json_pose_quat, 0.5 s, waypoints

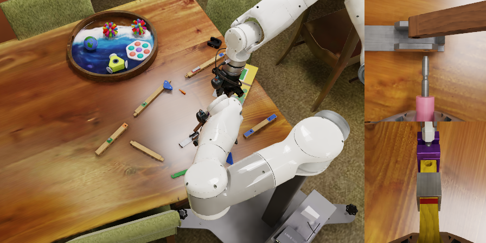R 374 77 157, 2 20 -98, 99 -12 0, 12. L 328 203 54, 26 -3 -97, -13 -99 0, 10. Camera -33 693 1204, 36 -36 -86, -71 -70 0
{"right": {"position": [0.374, 0.077, 0.157], "rotation": [0.068, -0.745, -0.660, -0.075], "gripper": 0.012}, "left": {"position": [0.328, 0.203, 0.054], "rotation": [0.009, 0.989, -0.062, 0.131], "gripper": 0.010}}

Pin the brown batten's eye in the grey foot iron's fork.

{"right": {"position": [0.373, 0.077, 0.151], "gripper": 0.000}, "left": {"position": [0.327, 0.203, 0.043], "rotation": [0.010, 0.990, -0.062, 0.129], "gripper": 0.000}}
